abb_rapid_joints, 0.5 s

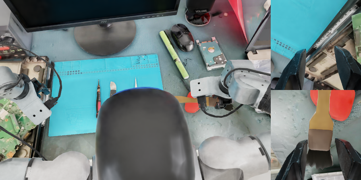R joints -72 -98 70 -39 24 51 66, 198 -236 66, 0 -3 -100, 99 -11 0, 36. L joints -87 102 -81 4 4 -55 -64, 245 268 88, 21 -9 -97, -51 84 -19, 36. Camera -27 22 682, 42 -4 -91, -8 -100 0
T_ROB_R: MoveAbsJ [-71.6,-97.6,69.7,-39.0,23.6,51.2,66.3], vmax, fine, tool0;
T_ROB_R: g_MoveTo 36.4;
T_ROB_L: MoveAbsJ [-87.1,102.3,-81.2,3.8,4.4,-55.1,-63.6], vmax, fine, tool0;
T_ROB_L: g_MoveTo 36.0;

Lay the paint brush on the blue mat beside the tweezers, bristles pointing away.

T_ROB_R: MoveAbsJ [-74.1,-96.1,68.8,-39.5,23.1,52.8,69.2], vmax, fine, tool0;
T_ROB_R: g_MoveTo 0.0;
T_ROB_L: g_MoveTo 37.4;
